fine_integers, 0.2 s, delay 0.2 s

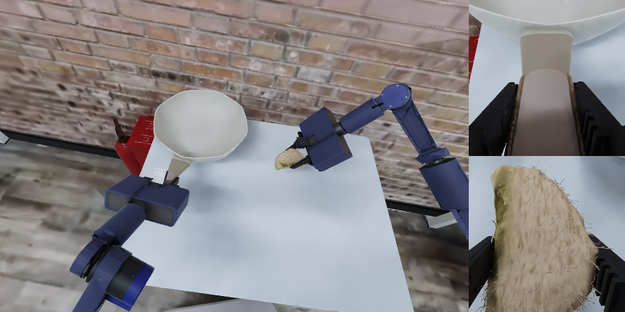R 641 -274 114, 0 55 -83, 100 -1 0, 49. L 599 79 116, 72 -27 -64, -36 -93 -1, 31. Base. Head -9 59. Camera 328 -12 660, 51 -14 -85, -13 -99 8
64099,-27404,11408,-18943,-18836,-5692,4946,59888,7913,11623,26689,-5065,12524,3081,0,0,0,-1572,10274

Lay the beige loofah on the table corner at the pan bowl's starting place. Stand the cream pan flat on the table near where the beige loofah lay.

64645,-27492,12872,-19315,-18527,-5846,668,59890,7920,11991,26591,-5060,12625,0,-10,6,0,-1573,10272
